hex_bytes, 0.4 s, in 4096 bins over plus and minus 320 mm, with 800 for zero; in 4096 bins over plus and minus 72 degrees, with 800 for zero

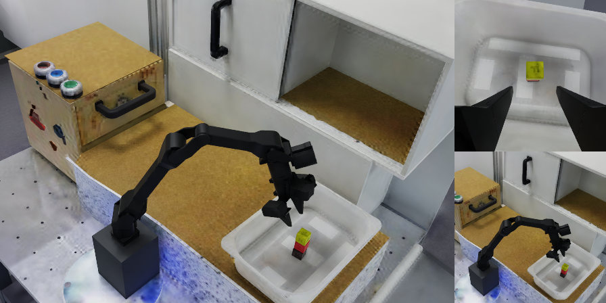R 253 1045 959, 37 88 -29, -59 -2 -81, 60. Camera 1184, 4 65 76, 100 -6 0

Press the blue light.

7E78007798008008004F4
